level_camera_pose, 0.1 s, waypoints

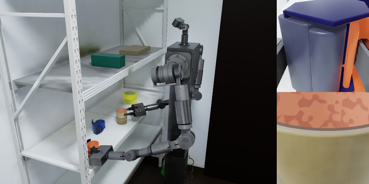R -104 813 1756, -98 14 -14, -14 0 99, 79. L -322 859 1249, -91 21 35, 35 0 93, 39. Camera 900, 0 34 94, 100 0 0
R474703689402514486486500599079 L419715562409521535535500593039

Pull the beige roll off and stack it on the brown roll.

R474704689402514486486500599071 L419716562409520536536500593000
